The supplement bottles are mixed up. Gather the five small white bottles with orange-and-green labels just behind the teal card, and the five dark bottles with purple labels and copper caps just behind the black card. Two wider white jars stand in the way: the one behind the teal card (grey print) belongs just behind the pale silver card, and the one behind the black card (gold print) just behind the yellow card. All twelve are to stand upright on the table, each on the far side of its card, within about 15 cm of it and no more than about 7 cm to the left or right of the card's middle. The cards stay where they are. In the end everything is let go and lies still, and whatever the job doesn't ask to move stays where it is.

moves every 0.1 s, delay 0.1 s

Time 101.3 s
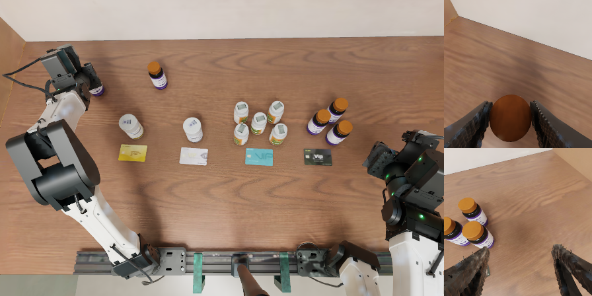C571 R602653304536559572590498457069 L385670380470562572592499538040

L522442497502507501490
L536423495505511501490
L557412495508517503490
L572413494510522502490
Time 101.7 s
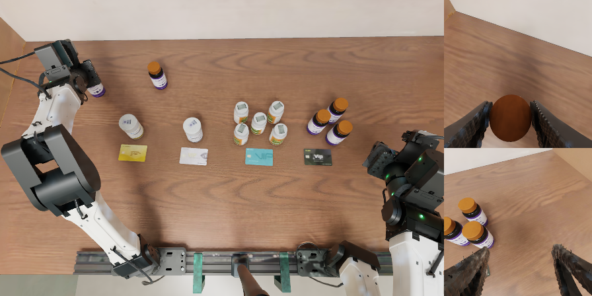C571 R602653304536559572590498457069 L393659377475566571594500533040

L584433488508526501490
L588456482504528500490
L591482476500529500490
L591495475499530500490
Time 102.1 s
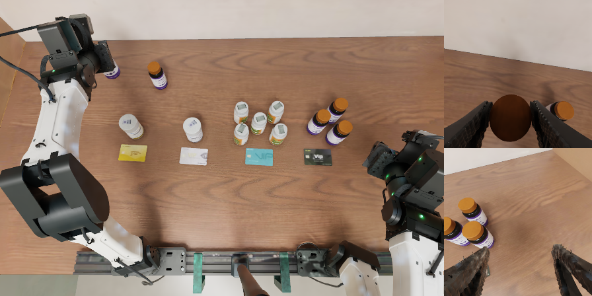C571 R602653304536559572590498457069 L419641375493560580600500508040

L591499474499531499490
L591496474500532499490
L591493473501532499490
L591492472501533499490
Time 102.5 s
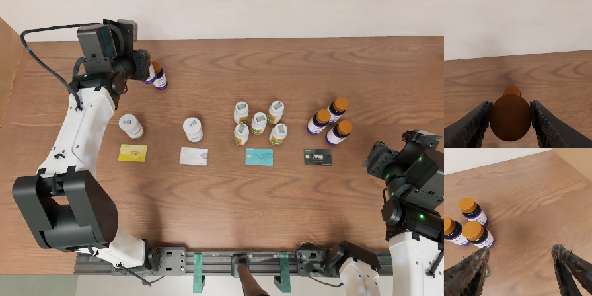C571 R602653304536559572590498457069 L448642372518561577598500478040

L590494470501533499490
L589495470501533499490
L589495469500533499490
L589494470500533499490
